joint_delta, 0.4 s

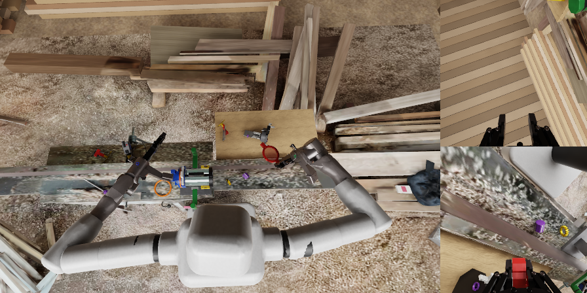R joints 66 79 -79 -104 -125 -61 -43, 349 -295 176, 4 38 -92, -62 73 28, 18. L joints 52 83 -22 -120 37 3 13, 458 250 321, 85 -50 -17, -1 32 -95, 32. Camera 55 -8 1349, 32 0 -95, -3 -100 -1

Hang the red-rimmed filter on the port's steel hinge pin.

R523320537512522429527482 L500500500500500500500501
